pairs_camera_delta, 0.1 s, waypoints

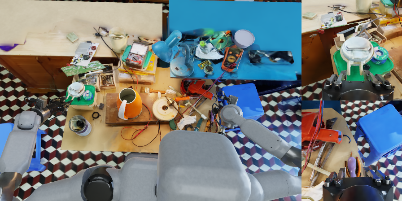R 397 68 1209, 11 2 99, 94 32 -11, 40. L -472 -7 1175, 27 -34 90, 92 37 -13, 38. Camera 1258, 2 -37 -93

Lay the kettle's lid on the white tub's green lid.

R: position x=+0 y=+0 z=+0 rotation rx=+0.0 ry=+0.2 rz=+0.2 grip=+1 | L: position x=-2 y=+7 z=+12 rotation rx=-0.1 ry=-0.1 rz=-0.3 grip=+14
